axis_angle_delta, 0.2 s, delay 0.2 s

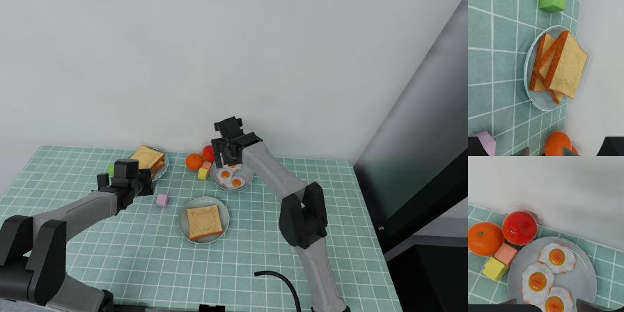R 494 -16 120, 61 17 -77, 30 -95 3, 74. L 422 258 104, 73 14 -67, 66 9 74, 40. Camera -77 -32 828, 65 1 -76, 4 -100 3

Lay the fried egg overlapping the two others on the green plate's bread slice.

right position: 0.4 1.5 -4.0; rotation: -0.64 0.75 -0.16 4.0
left position: 3.6 2.3 -0.4; rotation: -0.01 -0.15 0.99 12.6; gripper: 4.1
